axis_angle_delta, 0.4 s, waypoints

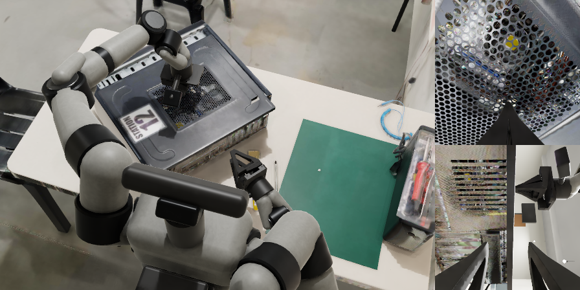R 333 2 162, 63 77 0, 0 0 100, 40. L 483 188 182, 2 1 -100, -4 100 1, 0. Camera -266 -126 1242, 49 14 -86, 28 -96 0

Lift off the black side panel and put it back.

right gripper: 4.0
left position: -2.1 -2.0 0.3; rotation: -0.58 0.44 -0.69 1.7
